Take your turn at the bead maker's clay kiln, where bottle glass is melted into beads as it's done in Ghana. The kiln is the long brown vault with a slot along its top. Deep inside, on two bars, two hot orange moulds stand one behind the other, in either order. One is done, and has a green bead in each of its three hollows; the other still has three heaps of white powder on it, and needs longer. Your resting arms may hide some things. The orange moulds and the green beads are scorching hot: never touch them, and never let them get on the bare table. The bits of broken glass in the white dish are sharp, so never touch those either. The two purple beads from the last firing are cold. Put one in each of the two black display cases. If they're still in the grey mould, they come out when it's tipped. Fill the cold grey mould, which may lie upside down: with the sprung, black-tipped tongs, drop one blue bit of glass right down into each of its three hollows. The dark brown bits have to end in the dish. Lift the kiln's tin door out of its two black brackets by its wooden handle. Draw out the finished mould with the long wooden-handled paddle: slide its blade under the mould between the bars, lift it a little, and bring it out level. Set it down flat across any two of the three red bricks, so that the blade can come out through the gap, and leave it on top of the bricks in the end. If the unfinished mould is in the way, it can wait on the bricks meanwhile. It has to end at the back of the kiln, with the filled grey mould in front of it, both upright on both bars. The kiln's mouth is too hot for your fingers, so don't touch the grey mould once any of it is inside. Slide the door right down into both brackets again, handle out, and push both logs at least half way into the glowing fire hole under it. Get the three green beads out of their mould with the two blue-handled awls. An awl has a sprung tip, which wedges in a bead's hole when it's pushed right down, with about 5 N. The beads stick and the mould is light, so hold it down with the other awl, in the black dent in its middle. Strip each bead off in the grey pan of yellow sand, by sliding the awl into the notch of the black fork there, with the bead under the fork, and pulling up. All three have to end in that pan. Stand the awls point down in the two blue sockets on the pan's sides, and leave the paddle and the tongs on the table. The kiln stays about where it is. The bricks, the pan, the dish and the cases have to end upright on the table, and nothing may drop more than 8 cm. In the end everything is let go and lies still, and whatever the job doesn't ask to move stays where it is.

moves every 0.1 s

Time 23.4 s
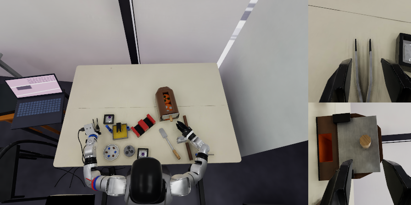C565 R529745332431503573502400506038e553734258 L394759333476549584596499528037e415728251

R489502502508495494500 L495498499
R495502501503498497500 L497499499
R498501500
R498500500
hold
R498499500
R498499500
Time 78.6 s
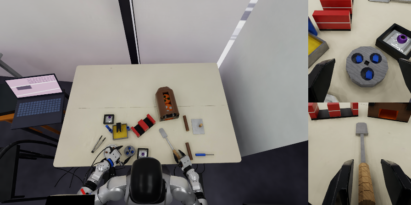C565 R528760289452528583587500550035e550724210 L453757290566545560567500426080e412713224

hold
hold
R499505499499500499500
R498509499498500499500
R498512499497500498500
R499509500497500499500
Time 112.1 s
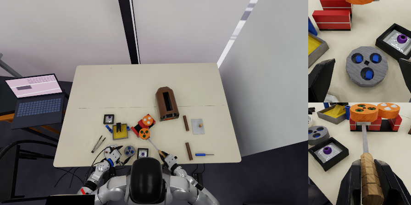C565 R503752286437532571574499567017e561721222 L453757290566545560567500426080e412713224

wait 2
R496502505499501500490
R491503509498501499490
R487503512
R486503511
R485503512
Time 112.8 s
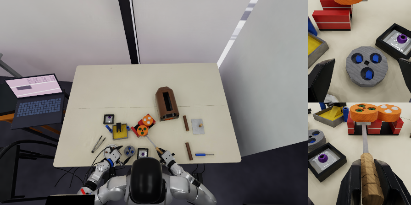C565 R499753292438532571575499566017e559728227 L453757290566545560567500426080e412713224

R485503512
R484501512499500500490
R485501511
R490502508
R496503503499500500490e501501510
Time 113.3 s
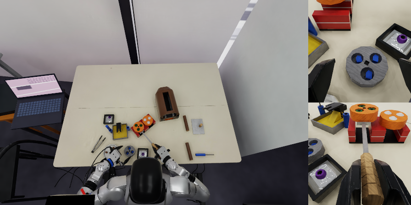C565 R493753297438532571575500566017e555735234 L453757290566545560567500426080e412713224

R499501501e504497506
R498502501
R498503502502500502490
R499507502
R500506502
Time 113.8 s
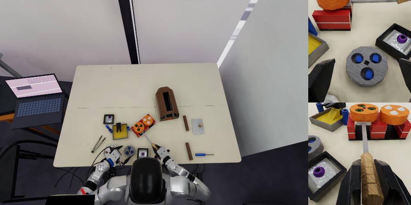C565 R493755297438532572576501565017e555735234 L453757290566545560567500426080e412713224

R499504501
R499504501
R499505501
R500507501500500499490
R500505500
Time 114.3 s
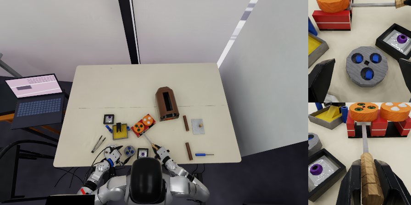C565 R493758297438531572576501565017e555735234 L453757290566545560567500426080e412713224

R500503500
hold
hold
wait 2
R505501495502499500490
R510502489
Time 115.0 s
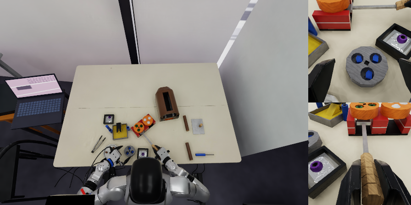C565 R494759296438532571576501565017e555734232 L453757290566545560567500426080e412713224

R514501485
R515498486503499501490
R516497485503499501490
R516497485
R516497485
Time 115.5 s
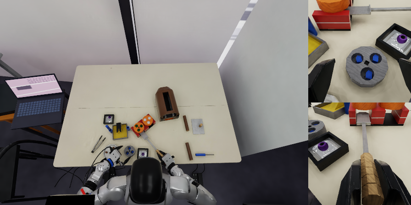C565 R501760288437531571575501566017e559726225 L453757290566545560567500426080e412713224

R516497485
R518496489501500501490
R519495492
R522493501500501501490
R525492507
